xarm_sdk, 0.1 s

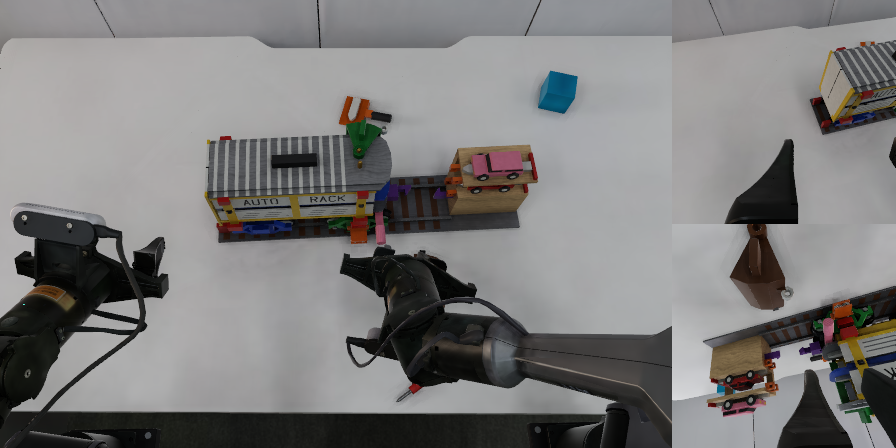R 245 -84 153, 64 -4 -77, 21 97 13, 39. L 244 260 235, 75 -15 -64, -19 -98 1, 77. Camera 11 5 845, 38 0 -92, -2 -100 -1
right.set_servo_cartesian([244.7, -84.0, 153.3, 170.7, 38.7, 161.6])
right.set_gripper_position(332)
left.set_servo_cartesian([244.4, 259.7, 234.5, 179.3, -50.0, -10.3])
left.set_gripper_position(662)

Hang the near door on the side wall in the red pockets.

right.set_servo_cartesian([190.5, -110.8, 109.6, 169.6, 30.7, 161.0])
right.set_gripper_position(330)
left.set_servo_cartesian([244.4, 259.5, 234.5, 179.3, -50.0, -10.3])
left.set_gripper_position(668)
